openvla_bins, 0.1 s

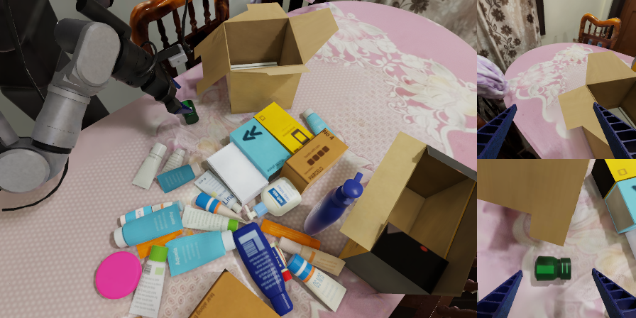R -154 -174 733, 50 13 86, 44 81 -38, 92. L 4 -566 715, 96 20 21, -8 88 -46, 103. Camera 682, 1 -45 -89

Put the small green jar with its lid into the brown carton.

129 128 127 128 128 128 223 128 128 128 128 128 128 255
